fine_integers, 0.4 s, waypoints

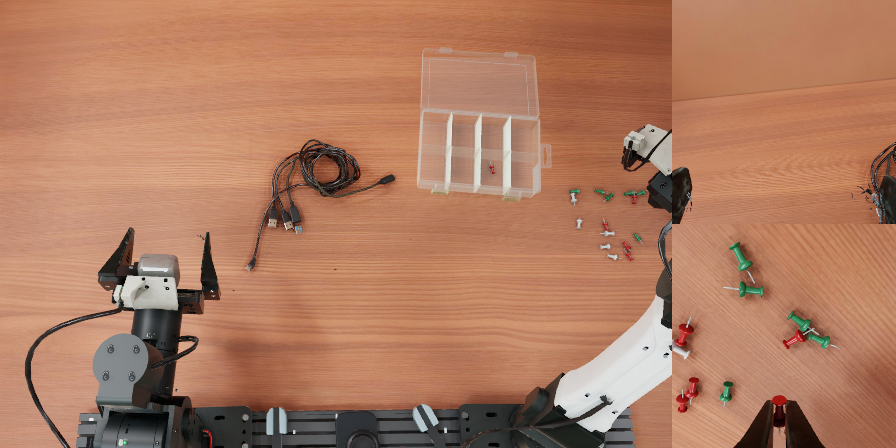R 330 -469 56, -1 0 -100, 67 -74 -1, 7. L 244 240 173, 100 -3 -9, -4 -99 -13, 93. Camera 43 19 881, 30 1 -96, -1 -100 -1
33015,-46945,5625,-29230,-11291,189,692,24420,23978,17347,-22608,1839,-20741,9320

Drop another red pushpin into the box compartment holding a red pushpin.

33422,-31896,7627,-29939,-9138,315,0,24421,23979,17363,-22603,1837,-20747,9320
